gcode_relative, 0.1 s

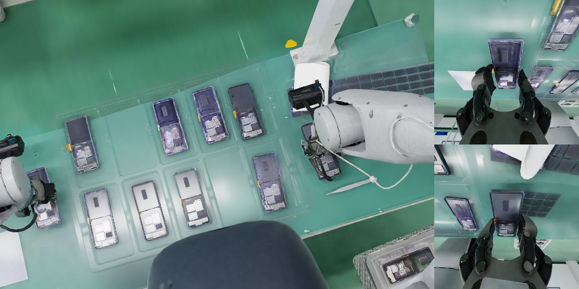R 335 -265 55, 0 0 -100, 12 -99 0, 50. L 353 344 56, 1 0 -100, 12 -99 0, 49. Camera 180 -2 1202, 18 -4 -98, -21 -98 0

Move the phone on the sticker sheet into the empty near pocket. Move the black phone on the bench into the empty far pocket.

T1 G91 G1 X-3.2 Y23.1 Z3.9 A-0.5 B0.0 C-0.4 S35.8
T2 G91 G1 X11.0 Y-22.2 Z3.3 A0.4 B0.4 C-0.4 S36.3
